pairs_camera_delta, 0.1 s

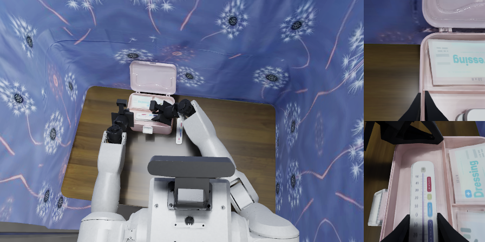R -132 -22 1372, -75 15 64, 12 -93 36, 30. L -261 -50 1390, 9 -52 85, 99 10 -5, 4. Camera 1411, 0 -36 -93

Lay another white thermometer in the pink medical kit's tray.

R: position x=+0 y=+2 z=+5 rotation rx=-0.3 ry=-0.2 rz=+0.4 grip=-10 | L: position x=+3 y=+1 z=+0 rotation rx=+0.0 ry=+0.2 rz=+0.2 grip=-4
